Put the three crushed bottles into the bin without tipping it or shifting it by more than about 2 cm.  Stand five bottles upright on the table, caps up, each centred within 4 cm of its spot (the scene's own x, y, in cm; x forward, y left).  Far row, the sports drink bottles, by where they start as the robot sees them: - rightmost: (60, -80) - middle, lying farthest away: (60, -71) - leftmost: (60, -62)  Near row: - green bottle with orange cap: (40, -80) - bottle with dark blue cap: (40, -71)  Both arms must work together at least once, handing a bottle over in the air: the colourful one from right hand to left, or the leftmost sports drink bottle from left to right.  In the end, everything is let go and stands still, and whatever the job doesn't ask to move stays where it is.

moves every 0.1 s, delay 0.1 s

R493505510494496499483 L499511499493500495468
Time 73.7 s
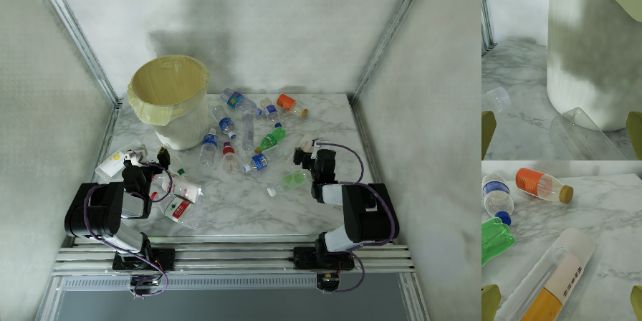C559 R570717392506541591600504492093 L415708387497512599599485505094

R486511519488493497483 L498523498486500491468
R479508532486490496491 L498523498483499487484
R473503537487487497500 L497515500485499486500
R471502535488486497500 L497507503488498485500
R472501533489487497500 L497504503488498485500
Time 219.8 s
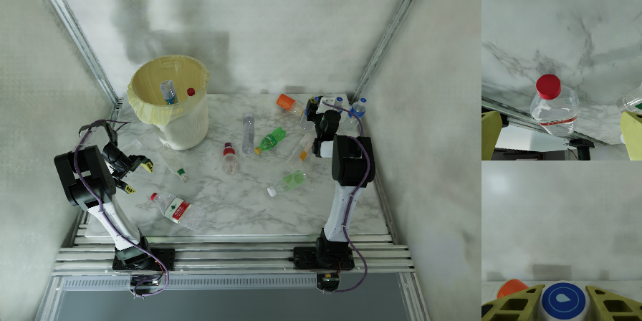C559 R577699442499501600600505501029 L408722361541589480552495586085

R507510494502503497490 L510497482491498494500
R507513494501503497490 L511499481490498494500
R507513494501503498490 L511500481490498494500
R507512494501503498490 L511502480490498495500
R507511494501503498490 L512502480491498495500
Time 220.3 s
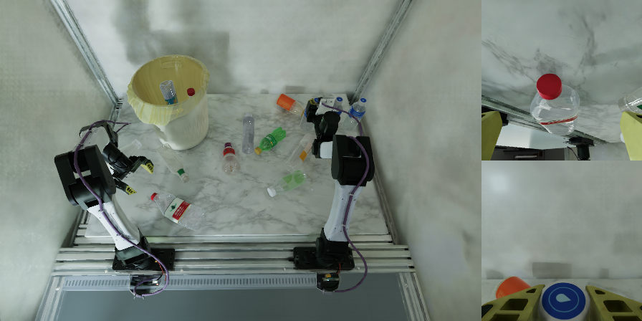C559 R577701442499501600600505501029 L409723360542588479551496586085

R507509493502503498490 L511500482491498495500
R507508493502503498490 L510498484492498495500
R507507493502503498490 L509496485493498496500
R507507494501503498490 L510496485492498496500
R507507494501503498490 L510495484492498496500
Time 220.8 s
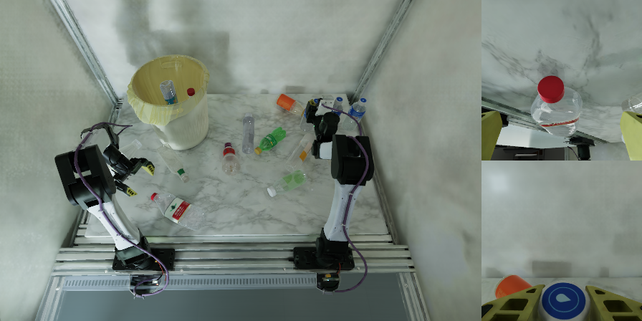C559 R577702441500501600600504500029 L409724359542588479551496586085

R506506495501503498490 L509495485492498496500
R505506497500502498490 L508495485492498496500
R503505498 L507494487493498497500
R502505499 L506495488494499497500
R501505500 L504496491495499498500
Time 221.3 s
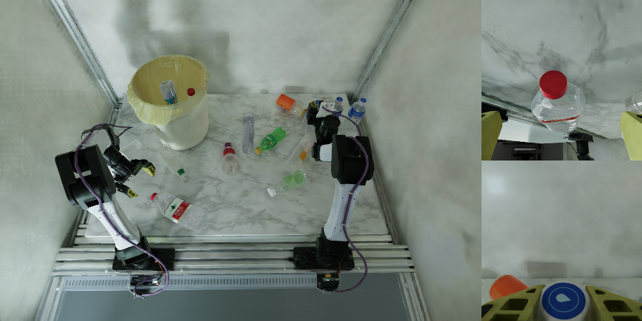C559 R579702440502498600600502498029 L411724357545586476550498587085

R500504500 L502497494497500499500
R500504500 L501498497
R500504500
R500504500
R500504500
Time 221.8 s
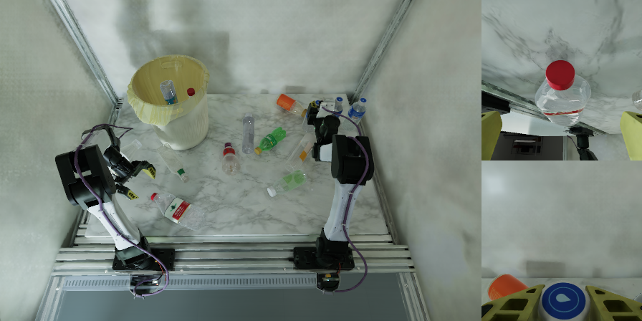C559 R579702440502498600600502498029 L412723355546585473549501587085

R500504500
R500504500
R499504500
R499503500
R499503500
R499503500
R499503500
R499503500
R499503500
R499503500
R499499500499500500529
R499495500499500500528
R500494500499500500523
R500485501503500500500
R500475501505500500500
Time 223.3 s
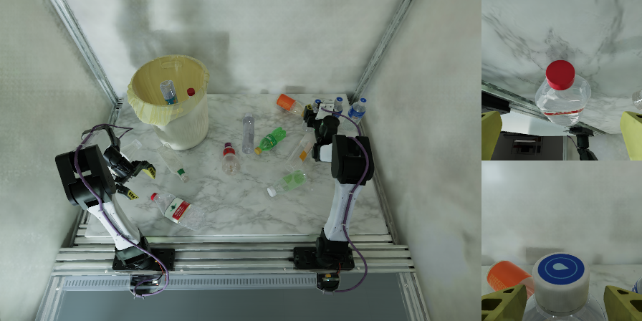C559 R579707440502506600600503498055 L412723355546585473549501587085

R500470501505500500500
R499463501504500499500
R499456500503500498500
R498449497501499493500
R496442494501497489500
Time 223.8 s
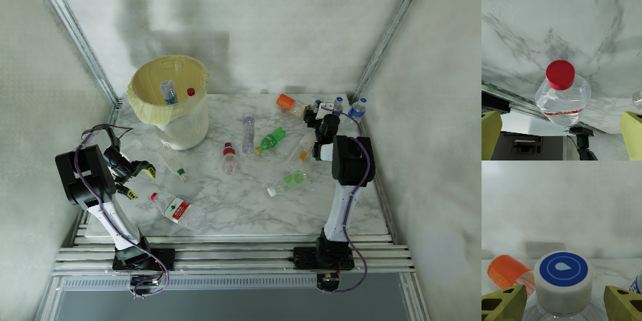C559 R579707439502513599600501498055 L412723355546585473549501587085

R494439487500495483500
R491439482500492479500
R489447479499490478500
R486459477497489478500
R482472477494487478500
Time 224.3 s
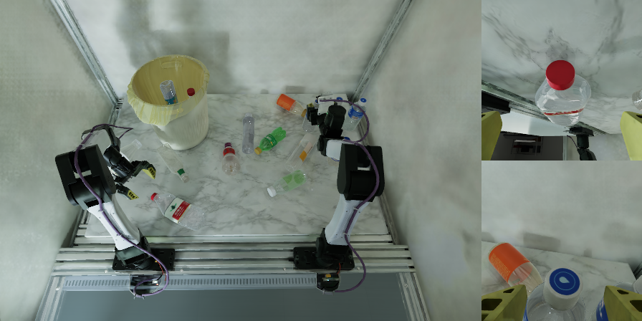C559 R578697433501524597598479505055 L412723355546585473549501587085

R479477478493486478500
R475478480494484479500
R472477482495482480500
R468476486495480481500
R466474489496480482500
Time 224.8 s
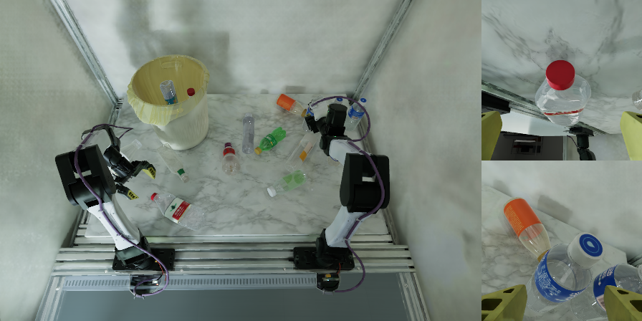C559 R574703424495546589588460526055 L412723355546585473549501587085

R466469493498479483500
R466465496500479484500
R466463497500478485500
R466464498500478485500
R466468498500478486500
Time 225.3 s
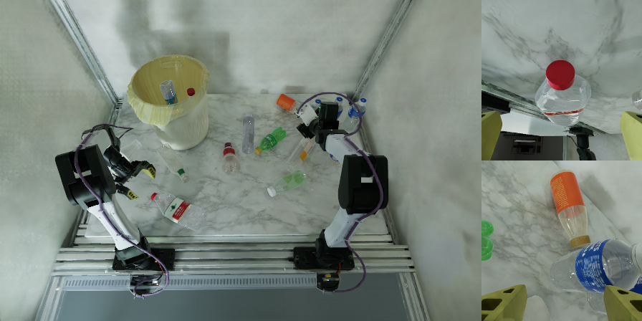C559 R565706420488563577569450552055 L412723355546585473549501587085

R466474498499477486500
R467480498497477486500
R468485499496477486500
R469491499495477487500
R470495497494478487500
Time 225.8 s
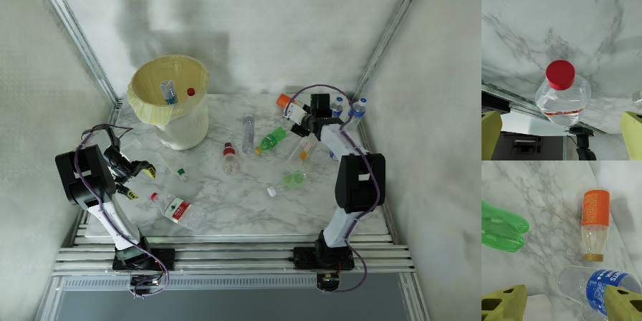C559 R555705418483574565543446572055 L412723355546585473549501587085

R471495497494478487500
R472493497495478487500
R474492497496477487500
R477493496496478487500
R478494496496478487500
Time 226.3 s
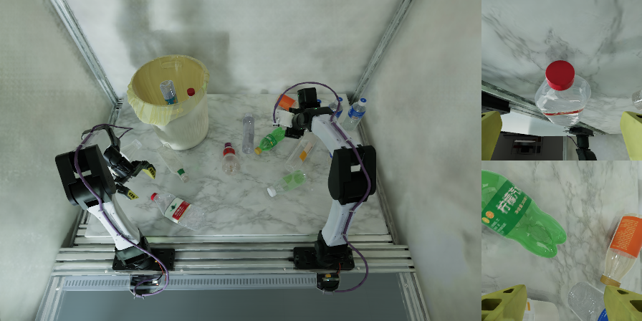C559 R547709415481585549513452587055 L412723355546585473549500587085

R478495495496477487500
R479495494496477487500
R479495494496477487500
R480494493495477487500
R481494492495477487500
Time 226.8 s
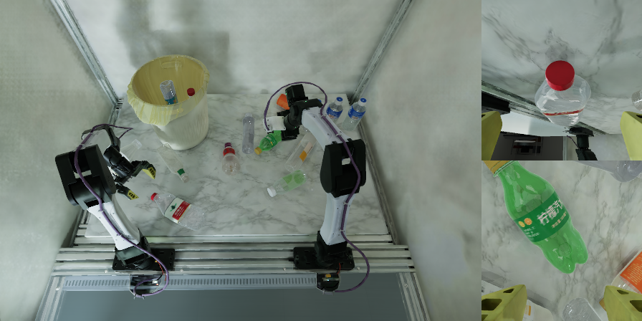C559 R541712412484592535481463591055 L412723355546585473549500587085

R482495491495476487500
R482496489495476488500
R482496489495477488500
R482497490496477489500
R482498494497480491500
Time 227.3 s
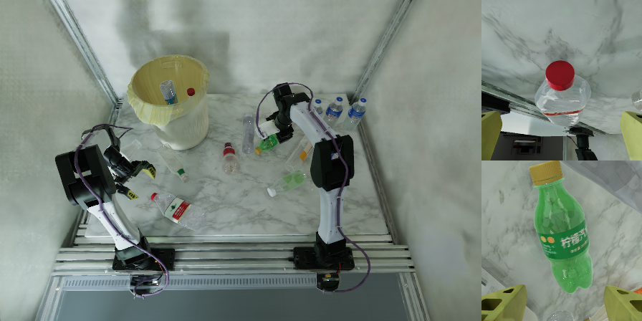C559 R534714409491597523451476584055 L412723355546585473549500587085

R484500497499483493500
R488498500500488496500
R491498502501492498500
R492497505502496500500
R491497506503497500500
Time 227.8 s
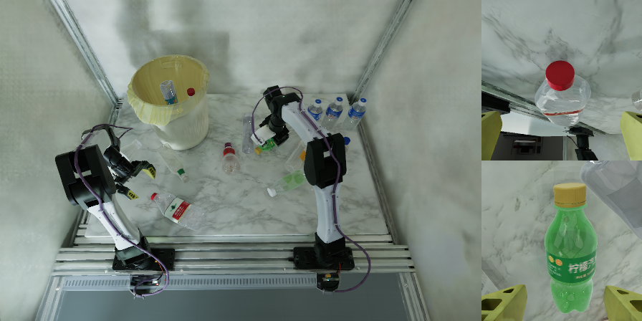C559 R532718407495598517438483577055 L412723355546585473549500587085

R490498506503498501500
R490497507504498501500
R490498507504498502500
R490500507504498502500
R490500506504498502500
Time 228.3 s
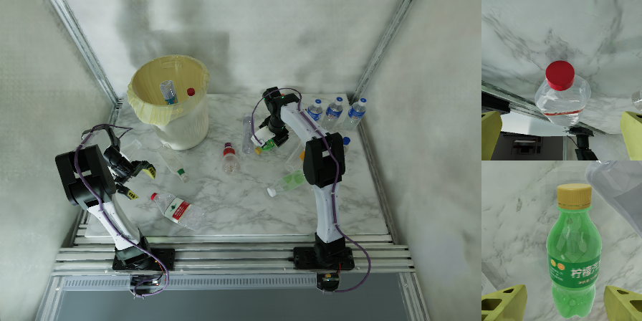C559 R532720407496599516438485577055 L412723355546585473549500587085

R491500506503499502500
R491498506503499502500
R490497506503499502500
R490495507504499502500
R490494507504499502500
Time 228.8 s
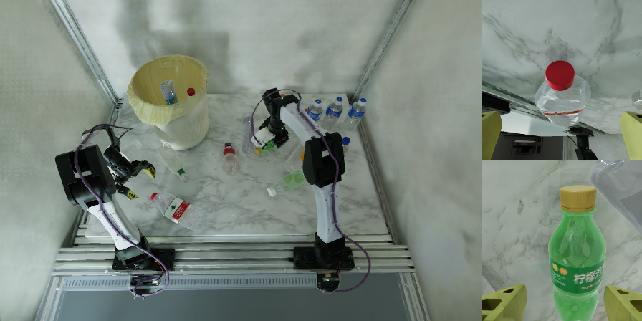C559 R532721407496599515437486577055 L412723355546585473549500587085

R491494507504499502500
R494494506503499502500
R496495505503500501500
R498495504
R499497502
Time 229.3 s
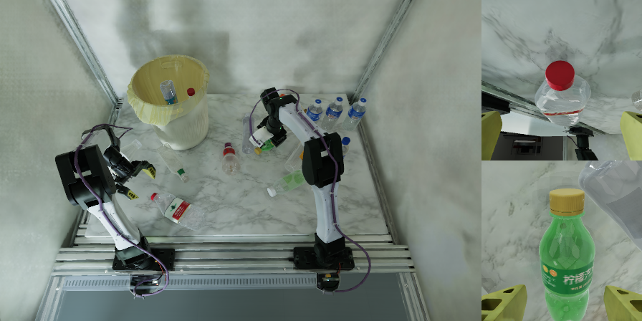C559 R530720408495598518437483575055 L412723355546585473549500587085

R500497501
hold
hold
hold
R500499500500500501522 L501506501501499500473
R500499500500500501522 L502512501502498501473
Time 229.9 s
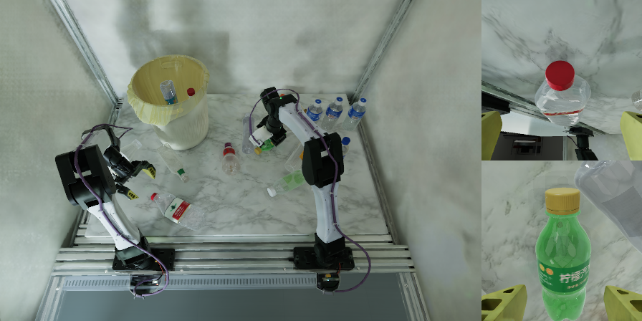C559 R530720408495598519437482575066 L412723355546585474549500587073

R500509505501500501511 L505517498502497501486
R501518510501500502500 L507520493500497500500
R501527511 L509519492
R502535507 L510517495
R503532502497499501500 L510512496
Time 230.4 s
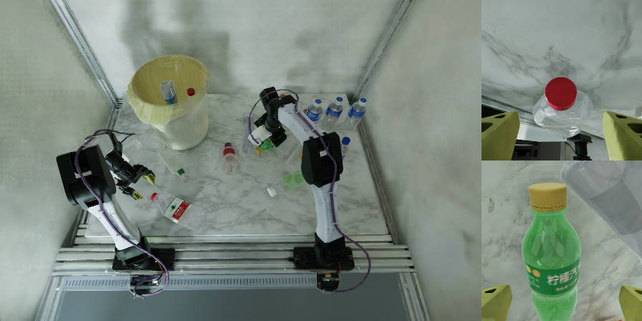C559 R528723412493597522437479575077 L412730354545586475548500588059

R504529500497499501500 L511512496
R504525500 L512513495
R504522499 L511511495
R504523497496500501500 L511509495
R504523496496500501500 L511508495500498498500
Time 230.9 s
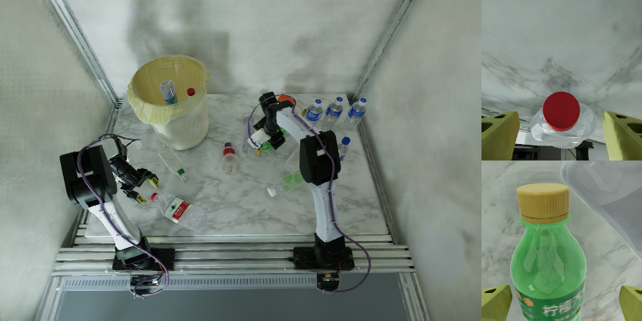C559 R528729413493597522436479574077 L414734353544586476548500588059

R504523495496500501500 L512508493499498497500
R504522495495500500500 L512507493499499497500
R504522495495500500500 L512507494499499497500
R504521495496500501500 L513507493499499497500
R504517496497500501500 L512507493499499496500
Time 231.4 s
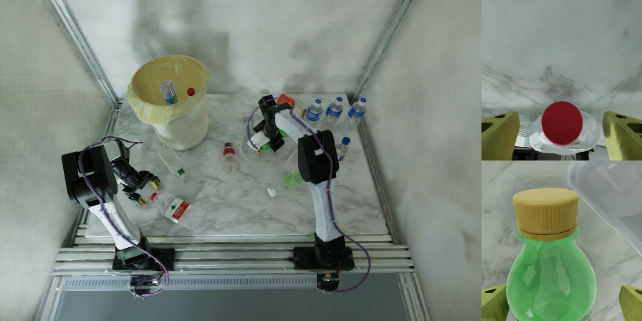C559 R528734413494598520436481575077 L416736352544587475548501588059

R504514496497500501500 L511505494499498496500
R504513495496500501500 L510503495499498496500
R504513495496500501500 L509502496499498496500
R505513495496500501500 L510501495499498496500
R504512495496500501500 L510501495499498496500
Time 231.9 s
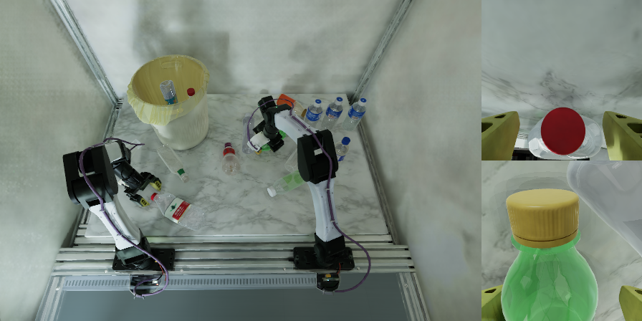C559 R528734413494598521436480575077 L416737351543587476548501588059

R504511495497500501500 L510501495498498496500
R504510495497500501500 L508500497499499497500
R502508495 L505499499
R500504497 L503499499
R498501498
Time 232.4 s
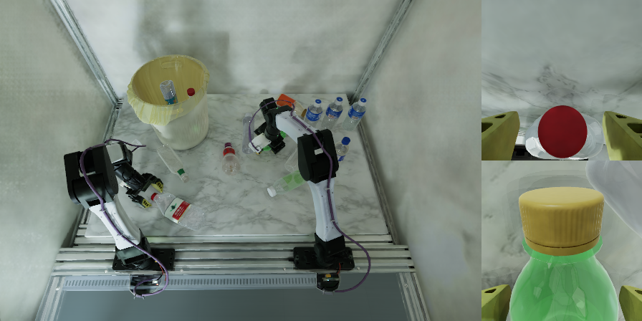C559 R530737412493598518437482575077 L418738350546585475547500588059

hold
hold
hold
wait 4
R500499500500500500460 L500500499500500500460
R500499500500500500460 L500500499500500500460
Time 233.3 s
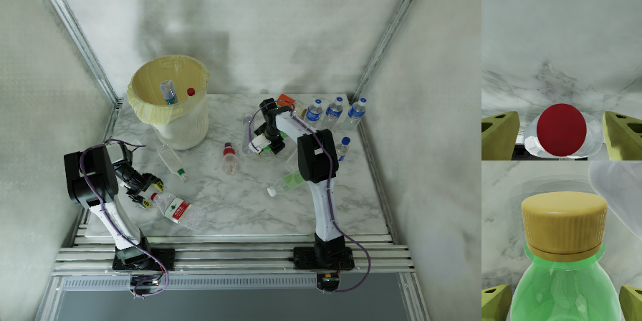C559 R529737412493598518437482575058 L418738350547585475547500588040

R500499500500500500460 L500500499500500500460
R500499500500500500460 L500500500500500500472
R500499500500500500460 L500500500500500500472
R500499500500500500460 L500500500500500500472
hold
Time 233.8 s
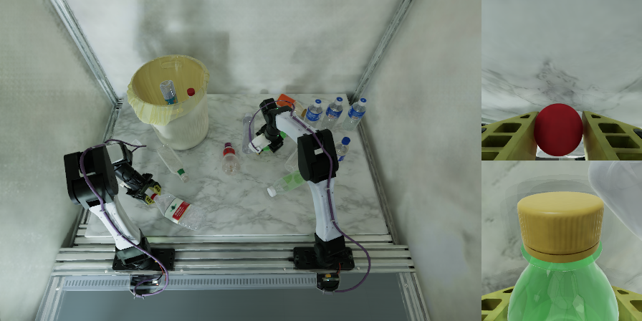C559 R529737412493598518437482575056 L419737350547585475547500588029

hold
R499492499500500501490 L500492498
R499485497499499502490 L501484496499500500490
R498468499501500507490 L501468496503500501490
R496451500502500513490 L501456495506500503490
R495438501504501518490 L500447497512501505490
R496427504508501521490 L500445499516502507490
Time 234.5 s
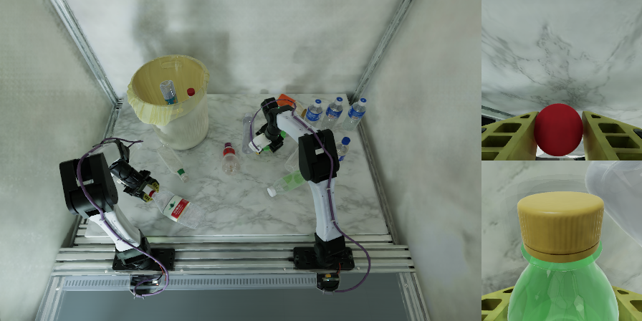C559 R529734411486598516438479576056 L418726351544589485547491588029

R495424506510502522490 L499450500517503508490
R495429504510502522490 L498454501518503508490
R495441501508502521490 L496459503518504509490
R497449499507503520490 L495461504519504510490
R497455498506504519490 L494466505517505510490
